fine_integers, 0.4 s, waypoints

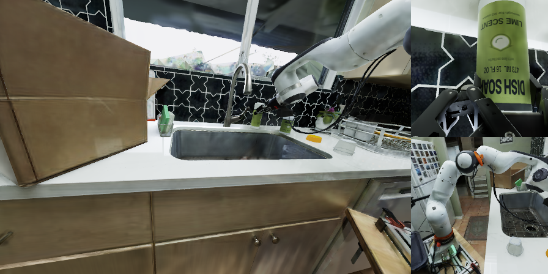R 534 645 359, 38 71 -59, -88 47 -1, 54. Camera -426 471 460, 81 49 -33, 54 -83 10
53397,64500,35920,-11797,19384,5778,5410

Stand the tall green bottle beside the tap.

53808,64727,35497,-11654,19417,5866,1428
